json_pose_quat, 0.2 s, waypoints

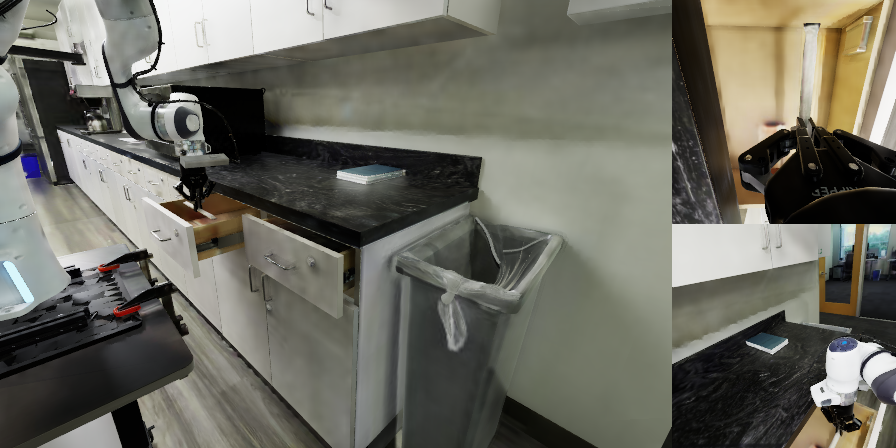R 428 320 -61, -2 0 -100, -100 -4 2, 9. Camera 87 -737 248, 63 70 -34, 74 -67 1
{"arm": {"position": [0.428, 0.320, -0.061], "rotation": [0.007, 0.720, -0.694, -0.009], "gripper": 0.009}}

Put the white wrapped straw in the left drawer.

{"arm": {"position": [0.429, 0.325, -0.097], "rotation": [-0.002, 0.725, -0.689, 0.000]}}
